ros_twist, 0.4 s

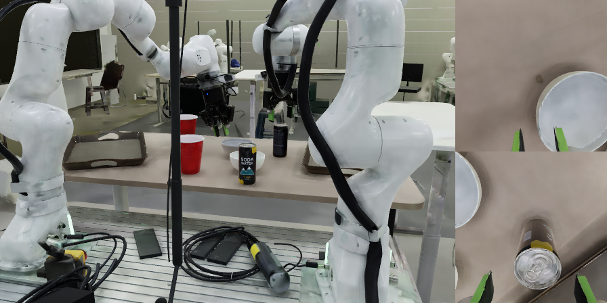R 535 -171 141, 0 0 -100, 71 -70 0, 80. L 513 39 83, -7 -23 -97, -25 -94 24, 32. Camera -883 -301 429, 94 21 -28, 22 -98 0

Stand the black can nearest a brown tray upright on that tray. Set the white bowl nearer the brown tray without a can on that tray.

right_twist: {linear: {x: 0.002, y: -0.003, z: -0.089}, angular: {x: 0.00, y: 0.00, z: 0.00}}
right_gripper: {position: 0.076}
left_twist: {linear: {x: 0.004, y: -0.016, z: -0.074}, angular: {x: 0.00, y: 0.00, z: 0.00}}
left_gripper: {position: 0.029}
